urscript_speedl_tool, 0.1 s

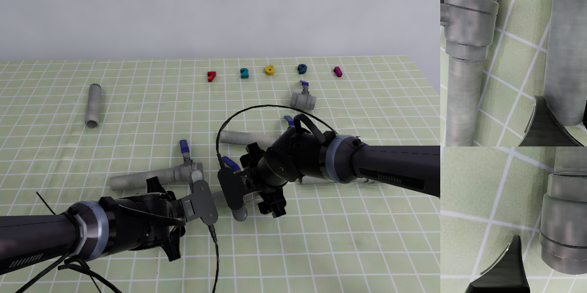R 63 526 305, -15 93 33, -33 -36 87, 69. L -113 524 241, -6 88 47, 30 46 -83, 32. Camera 551, -2 78 62, 100 2 0

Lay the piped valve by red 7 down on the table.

speedl(in_tool([0.004, -0.004, -0.016, 0.00, 0.00, 0.00]), a=5) # right
rq_move(77) # right
speedl(in_tool([0.003, 0.006, -0.003, 0.00, 0.00, 0.00]), a=5) # left
rq_move(194) # left
